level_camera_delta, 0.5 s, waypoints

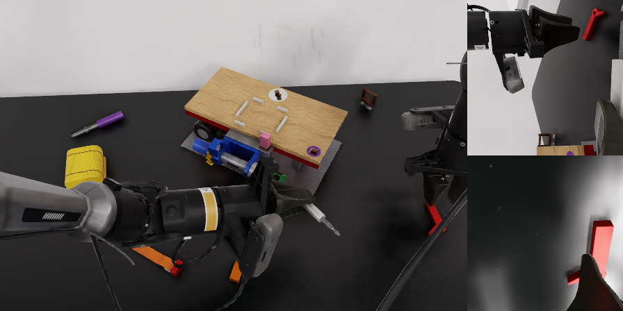R 310 524 329, 2 98 -19, 100 -1 7, 31. L 79 458 281, 91 30 27, -23 93 -28, 11. Camera 567, -2 78 62, 100 3 0

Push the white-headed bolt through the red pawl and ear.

R497530497493499501501 L500500500500500500489
